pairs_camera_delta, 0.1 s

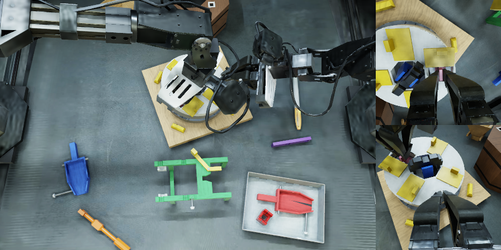R 84 -109 721, -88 2 47, 16 -93 32, 2. L -13 -59 689, -12 41 90, -59 70 -40, 4. Camera 722, 0 -33 -94

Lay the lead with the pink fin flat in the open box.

R: position x=+6 y=+5 z=+12 rotation rx=-0.7 ry=+1.9 rz=-0.5 grip=+1 | L: grip=-4
